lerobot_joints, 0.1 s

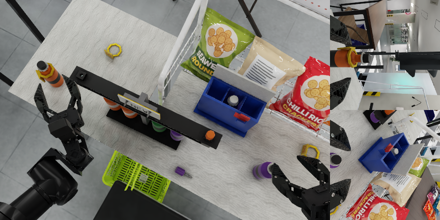R joints -82 -90 90 -135 -82 36 -2, 416 -205 209, 51 49 -71, 70 -71 1, 61. L joints 28 24 -7 -107 18 -20 65, 344 476 123, 62 79 -3, 79 -62 -2, 69. Camera 208 27 975, 23 12 -96, 46 -89 0
{"right_j1.pos": -81.9, "right_j2.pos": -89.5, "right_j3.pos": 90.5, "right_j4.pos": -134.5, "right_j5.pos": -82.1, "right_j6.pos": 35.7, "right_j7.pos": -2.0, "right_grip.pos": 65, "left_j1.pos": 27.9, "left_j2.pos": 24.3, "left_j3.pos": -7.3, "left_j4.pos": -107.0, "left_j5.pos": 18.3, "left_j6.pos": -19.6, "left_j7.pos": 65.3, "left_grip.pos": 74}

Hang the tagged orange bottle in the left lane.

{"right_j1.pos": -81.9, "right_j2.pos": -89.5, "right_j3.pos": 90.5, "right_j4.pos": -134.5, "right_j5.pos": -82.1, "right_j6.pos": 35.7, "right_j7.pos": -2.0, "right_grip.pos": 66, "left_j1.pos": 40.6, "left_j2.pos": 35.6, "left_j3.pos": -2.2, "left_j4.pos": -109.3, "left_j5.pos": 27.7, "left_j6.pos": -25.2, "left_j7.pos": 50.3, "left_grip.pos": 75}
